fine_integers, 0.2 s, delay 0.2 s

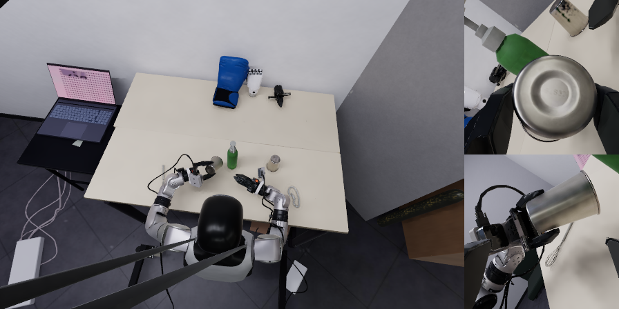R 298 -25 119, 36 93 11, 50 -10 -86, 80. L 323 89 122, 47 -87 -14, -62 -22 -75, 50. Camera -96 -24 1053, 47 3 -88, 11 -99 2
29759,-2477,11947,-15026,-1167,-7252,8049,32338,8930,12151,12883,-18725,19642,4987

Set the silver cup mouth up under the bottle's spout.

28645,-2512,12571,-14021,-252,-3625,8148,28564,6660,13801,9588,-19704,21623,935
